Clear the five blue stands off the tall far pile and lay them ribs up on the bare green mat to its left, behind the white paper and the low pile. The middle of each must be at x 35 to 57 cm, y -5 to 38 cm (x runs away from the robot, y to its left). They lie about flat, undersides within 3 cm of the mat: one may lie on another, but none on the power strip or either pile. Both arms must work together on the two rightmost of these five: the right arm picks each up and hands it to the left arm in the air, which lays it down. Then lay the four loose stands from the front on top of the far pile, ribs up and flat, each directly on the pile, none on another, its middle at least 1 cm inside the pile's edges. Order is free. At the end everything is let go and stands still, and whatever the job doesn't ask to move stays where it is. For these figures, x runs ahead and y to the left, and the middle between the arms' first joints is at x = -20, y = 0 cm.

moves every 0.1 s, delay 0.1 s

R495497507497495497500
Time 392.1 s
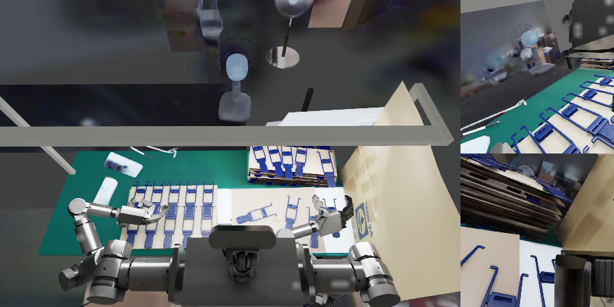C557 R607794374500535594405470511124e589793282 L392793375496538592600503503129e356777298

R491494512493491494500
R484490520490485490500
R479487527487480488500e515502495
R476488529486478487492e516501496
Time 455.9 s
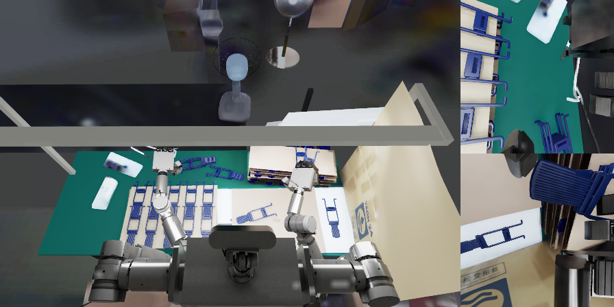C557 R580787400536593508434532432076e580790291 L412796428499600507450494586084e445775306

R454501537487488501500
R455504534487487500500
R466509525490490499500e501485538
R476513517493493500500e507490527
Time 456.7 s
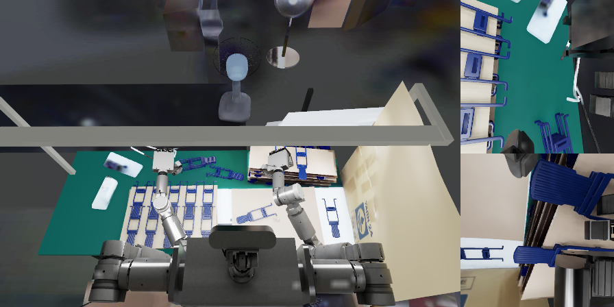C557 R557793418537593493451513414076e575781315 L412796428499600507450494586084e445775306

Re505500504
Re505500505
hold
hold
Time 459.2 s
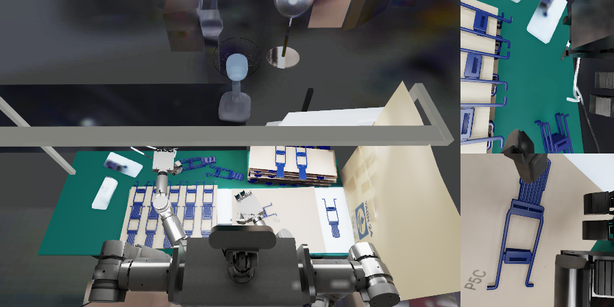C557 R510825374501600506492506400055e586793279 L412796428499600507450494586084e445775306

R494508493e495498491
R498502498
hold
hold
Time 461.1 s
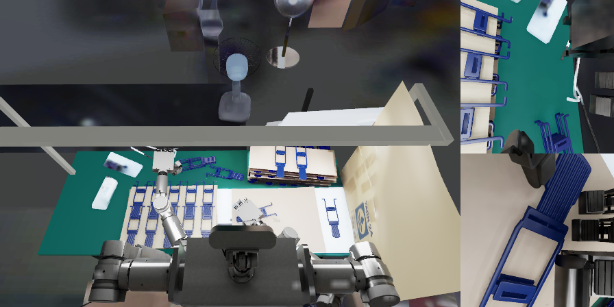C557 R509837371499600504513505401033e596794284 L412796428499600507450494586084e445775306

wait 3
R500495500
R500489500
R497478504505497500500
R495469508509494500500
R492461515516490500500
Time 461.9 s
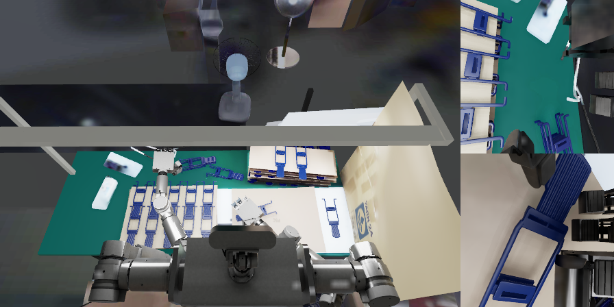C557 R508831372499600509516509402033e599794287 L412796428499600507450494586084e445775306

R490457521521487499500
R489455526523485499500
R489455529522484499500
R492457534520483498500
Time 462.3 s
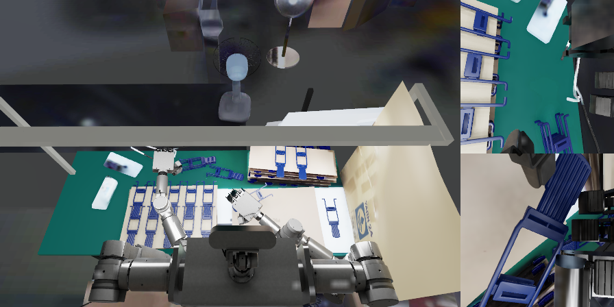C557 R503812381495593537535537414033e604792298 L412796428499600507450494586084e445775306

R494459537518483498500
R499464542512482497500
R502468545507482495500
R510478546499485493500
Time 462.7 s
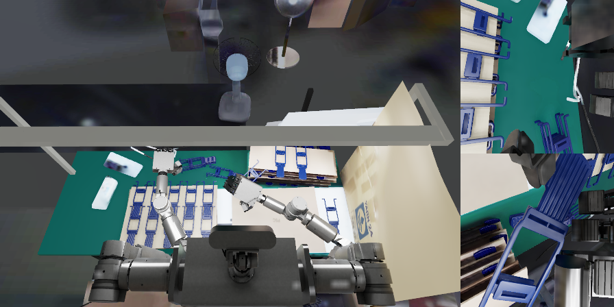C557 R502796397486583553557551436033e609782320 L412796428499600507450494586084e445775306

R515483546491486492500
R522490540485490490500
R524494533481493489500
R524499526481496489500
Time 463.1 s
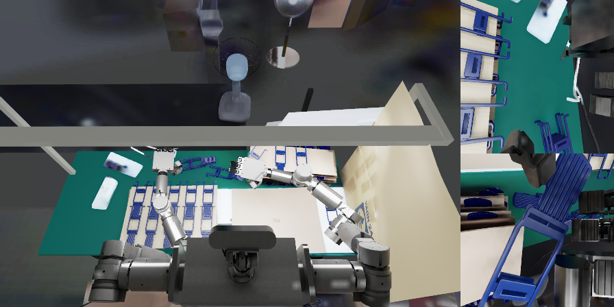C557 R509792415488593534573531440033e611760344 L412796428499600507450494586084e445775306

R522501519481499490500
R515506512486499493500
R509510507491499495500
R504511502495500498500
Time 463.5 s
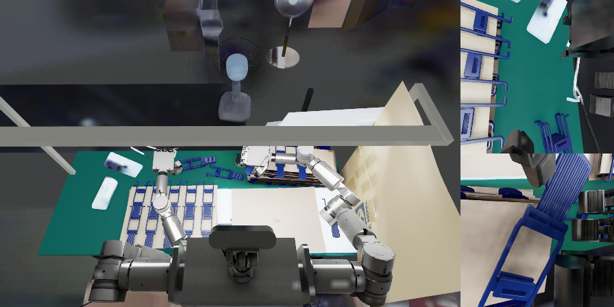C557 R518794422500599510577507436033e605743354 L412796428499600507450494586084e445775306

R500509500e490501499
R500506500
R499503499
hold
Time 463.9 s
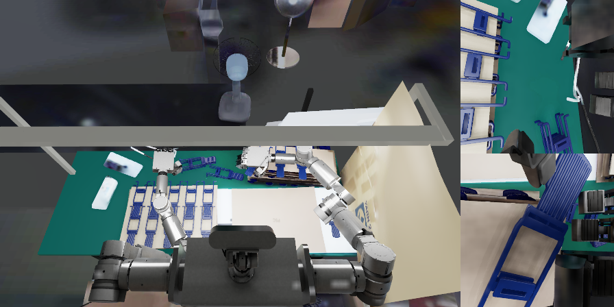C557 R518797422501600507577504436033e600741355 L412796428499600507450494586084e445775306

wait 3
R500500500500500500512
R500500500500500500512
R500498500500500500527
R500497500500500500517
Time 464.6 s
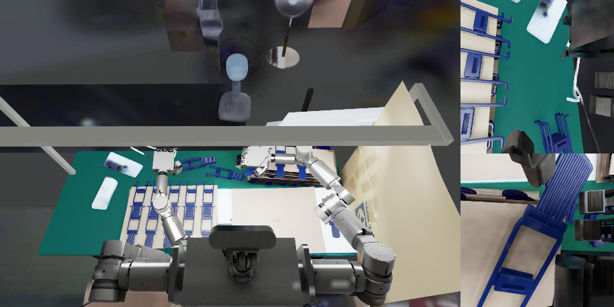C557 R518797422501600508577504437041e600741355 L412796428499600507450494586084e445775306

R500493498500500501512
R500489495501499501506
R499502483504499506511
R499515472506498511509
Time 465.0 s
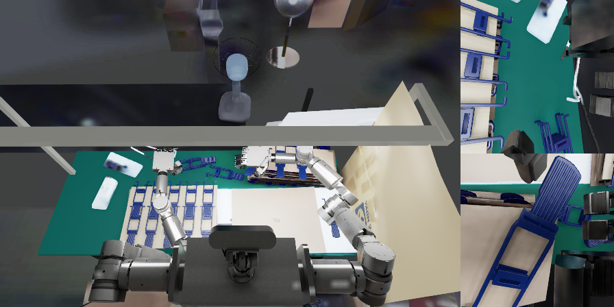C557 R517794420498599510578508438058e605745352 L412796428499600507450494586084e445775306

R504529464506501513515
R505533460505504515512
R513535459504509515516
R518533461502512514512
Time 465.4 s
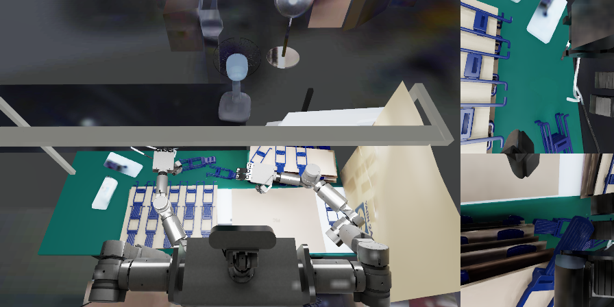C557 R518804405479595521572530438077e616768336 L412796428499600507450494586084e445775306

R526530464500517512516
R531527467498520510512
R536524470496521507515
R541521472494523505512
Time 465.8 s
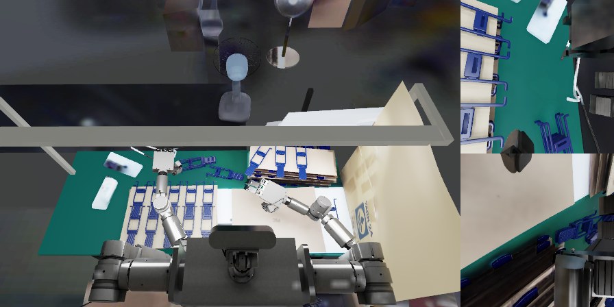C557 R530816391470591529548541422097e620787304 L412796428499600507450494586084e445775306

R545517475493523503507
R548514476493523502500e485502427
R552512477493523499500e484496432
R554511478492523497500
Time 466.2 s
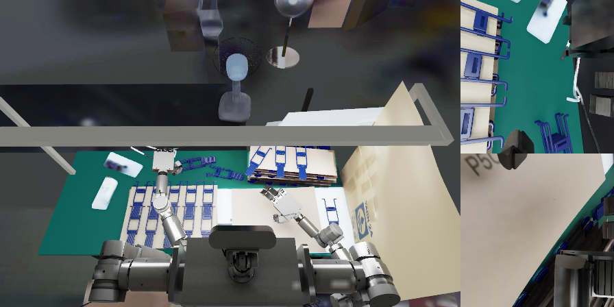C557 R550822381477592531516535408105e617790274 L412796428499600507450494586084e445775306

R555508480491522495500
R556506480491520494500
R557505481492519493500
R558504481492518492500e498485468
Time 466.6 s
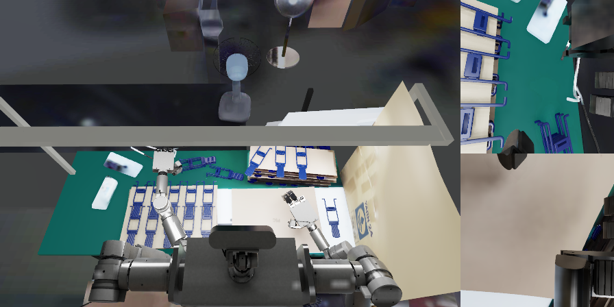C557 R574825373494597524489523403106e614785253 L412796428499600507450494586084e445775306

R559503480492516490500
R560502480492515489500
R559501481492513488500
R559500481492512487500
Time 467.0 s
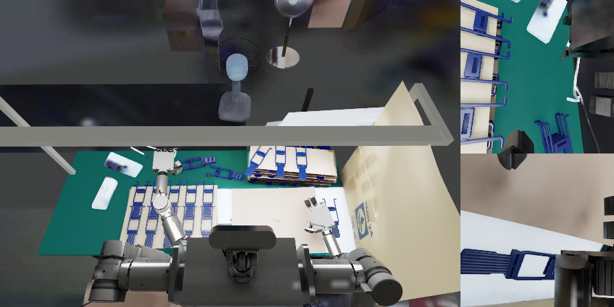C557 R599826365513599512468515406106e616778242 L412796428499600507450494586084e445775306

R558500481493510487500
R556500481493509487500
R541499486495506490500
R526499491496504493500e515491499
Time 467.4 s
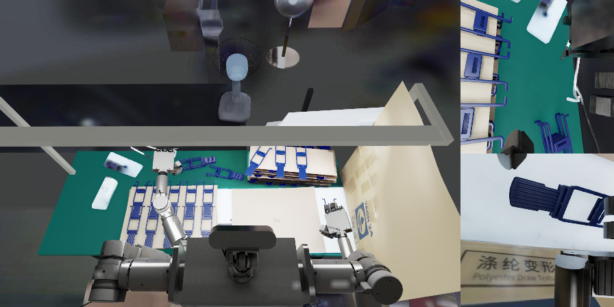C557 R624826357532595498457513410106e624773238 L412796428499600507450494586084e445775306

R512500496498502497500e510495500
R504500499
hold
hold
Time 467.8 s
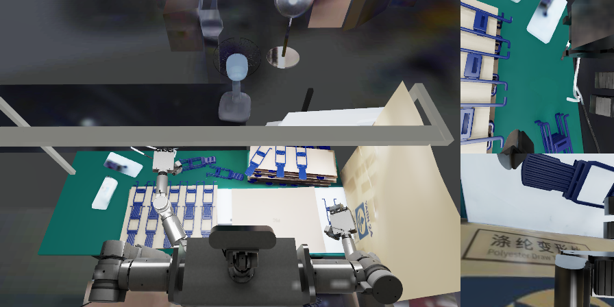C557 R628826356536593495456512411106e628771238 L412796428499600507450494586084e445775306

hold
R499506497500496500500
R498511494500492500500
R499515494500492500500
R499517495500493500500
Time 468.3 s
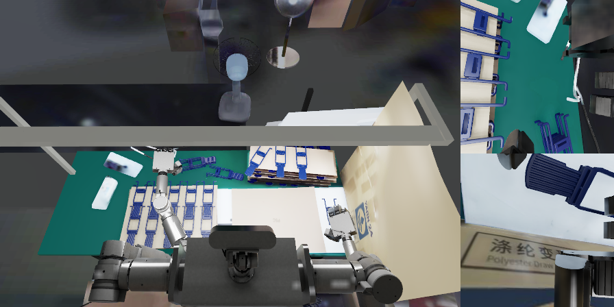C557 R628829354536593498462512408106e627770236 L412796428499600507450494586084e445775306

R499514497500496500492
R499510500500499500492
R499506502500500500491
R498502502500500500490
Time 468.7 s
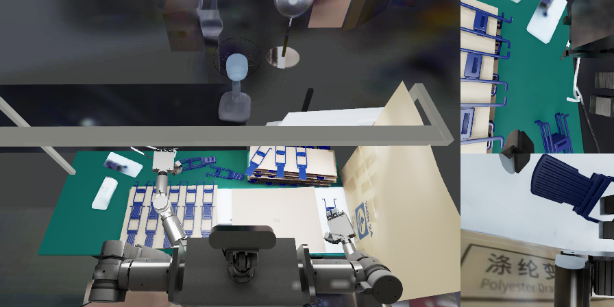C557 R627834354536593500467513406093e624771236 L412796428499600507450494586084e445775306

R499501500500500499487
R500500500500500500489
hold
R500500500500500500506
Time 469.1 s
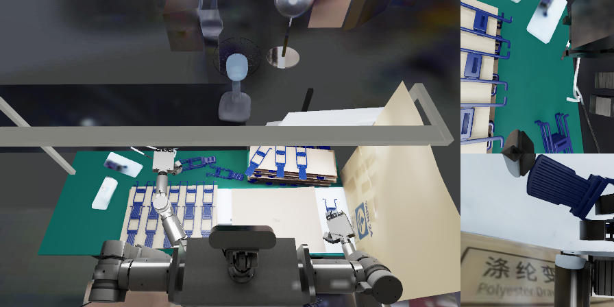C557 R627834354536593500467513406074e623771236 L412796428499600507450494586084e445775306

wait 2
R500500499500500500505
R500500500500500500505
R500494500
R500489500
R499482501504501500500
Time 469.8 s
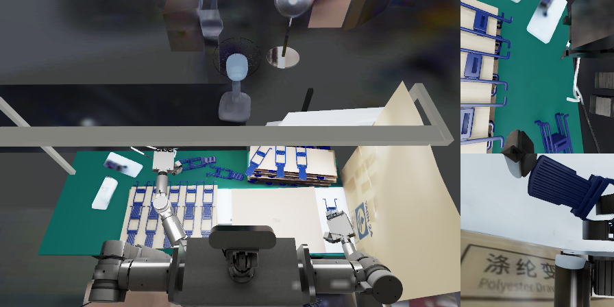C557 R627833354536593500467513407074e623771236 L412796428499600507450494586084e445775306

R498475503507502501500
R496471505512505502500
R494470507516507502500
R491466512518508502500
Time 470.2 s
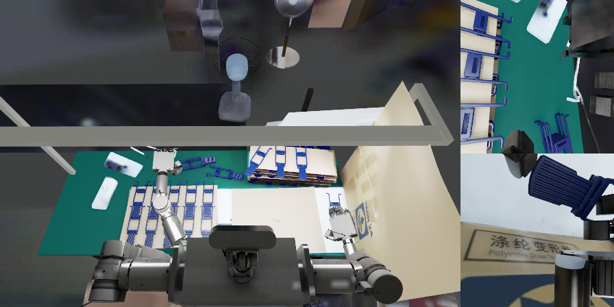C557 R626822355535593511462525411075e610771234 L412796428499600507450494586084e445775306

R489462516520508502500
R485459524520508502500
R482458531519507502500
R479462540514504501500
